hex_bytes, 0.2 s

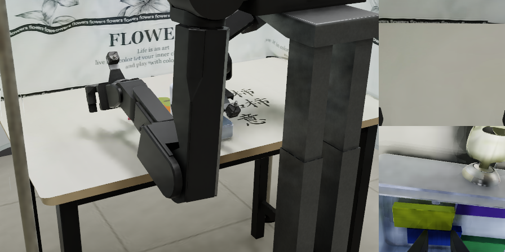R 44 575 1301, -10 99 13, -83 -1 -56, 18. L -215 524 1368, -46 35 81, 87 2 49, 99. Camera 601, 0 41 91, 100 0 0

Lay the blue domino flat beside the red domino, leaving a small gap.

7E77FE79B804801809D30800800800800800800034
